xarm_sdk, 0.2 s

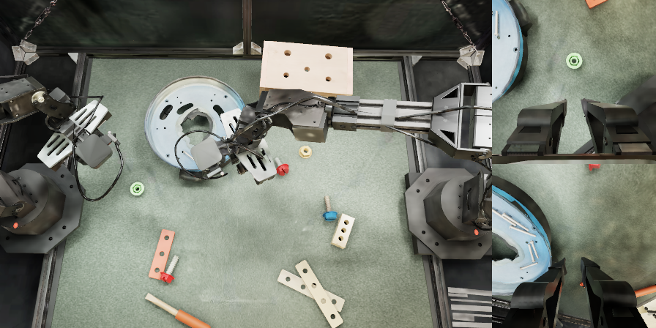R 74 13 121, -12 24 -96, -87 -49 -1, 15. L 92 306 117, -17 -21 -96, -79 61 0, 15. Camera -181 -7 887, 32 0 -95, 2 -100 0
right.set_servo_cartesian([73.8, 12.5, 120.9, -179.5, 15.4, -60.4])
right.set_gripper_position(225)
left.set_servo_cartesian([92.3, 305.8, 116.7, 179.8, -15.8, -127.9])
left.set_gripper_position(227)

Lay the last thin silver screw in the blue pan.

right.set_servo_cartesian([59.6, -2.5, 116.1, -180.2, 15.1, -60.1])
right.set_gripper_position(235)
left.set_servo_cartesian([92.4, 305.7, 116.7, 179.8, -15.8, -127.8])
left.set_gripper_position(237)
